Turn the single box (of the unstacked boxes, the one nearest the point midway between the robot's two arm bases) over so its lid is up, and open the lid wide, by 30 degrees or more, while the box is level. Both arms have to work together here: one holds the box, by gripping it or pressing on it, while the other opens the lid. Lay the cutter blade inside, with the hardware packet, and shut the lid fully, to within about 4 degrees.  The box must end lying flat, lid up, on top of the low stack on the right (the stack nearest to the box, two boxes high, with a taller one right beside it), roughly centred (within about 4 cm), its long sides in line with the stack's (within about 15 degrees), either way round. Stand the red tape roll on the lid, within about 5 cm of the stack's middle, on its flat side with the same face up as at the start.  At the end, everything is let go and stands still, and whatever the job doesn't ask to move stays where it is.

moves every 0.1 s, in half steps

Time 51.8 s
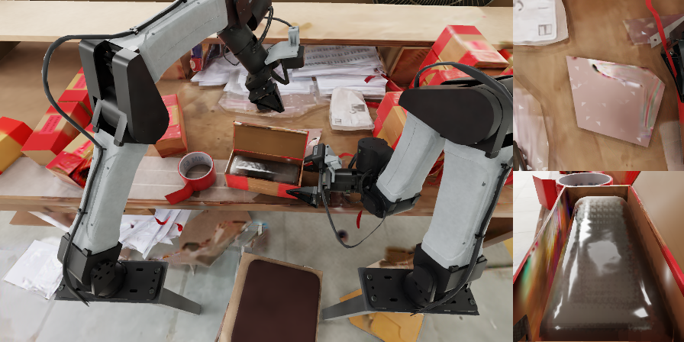C556 R518631329404521520520501598078 L515600368561579491482503402097

L495510505
L495504505
hold
hold
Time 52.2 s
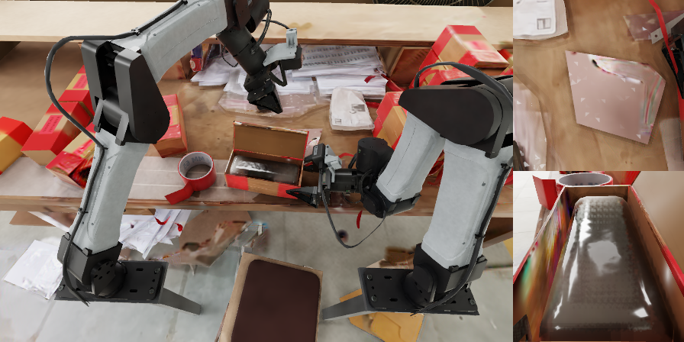C556 R518631329404521520520501598078 L514601368560579490482502402097

hold
hold
hold
R500500500500500500521 L483488494500500502500
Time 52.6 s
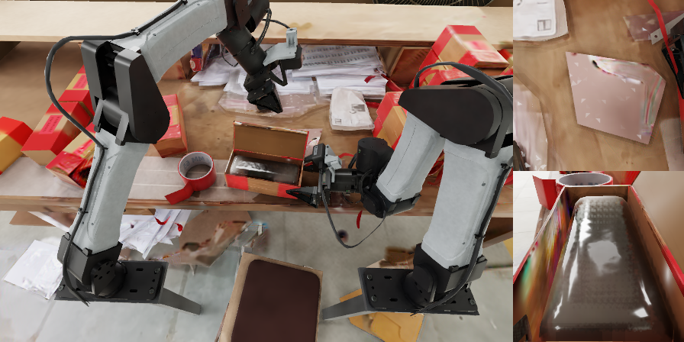C556 R518631329404522520520501598079 L514601368561579490482502402097

R500500500500500500521 L464474491499500504500
R520496495500500500519 L437468482499500506500
R538476501510500503500 L416460477501500508500
R553462503517500506500 L407452468503502510500
